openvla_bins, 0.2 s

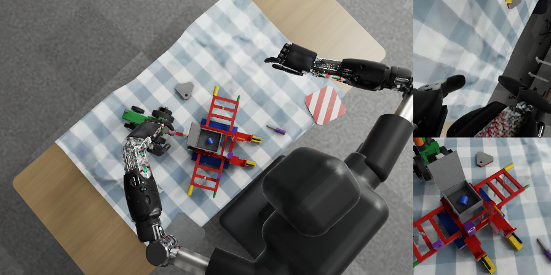R 214 -249 993, -69 -17 70, -69 -15 -71, 41, tips 16 18 146, -1 83 140, -2 40 81, -17 39 79, -33 39 78. L -114 -1 932, 64 15 76, 18 -98 4, 42, tips 6 20 147, 21 85 138, 14 40 79, 28 40 75, 44 41 72. Camera 1104, 0 -10 -99

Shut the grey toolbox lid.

128 128 128 128 128 128 127 128 128 128 128 128 128 128 128 128 128 128 128 128 128 128 132 123 128 123 134 131 111 128 128 128 128 128 128 128 128 128 128 128 128 128 128 128
